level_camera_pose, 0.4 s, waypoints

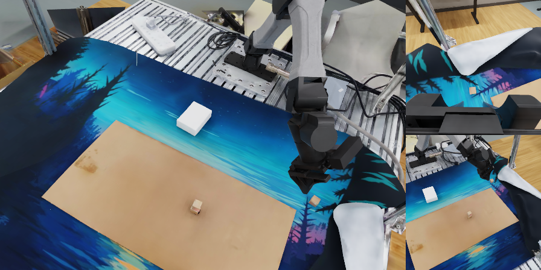R 343 627 337, 49 70 -51, -72 0 -69, 45. Camera 680, 8 79 60, 99 -10 0
R586657334549570449428500431045

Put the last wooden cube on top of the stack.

R591662329555570455437499422046
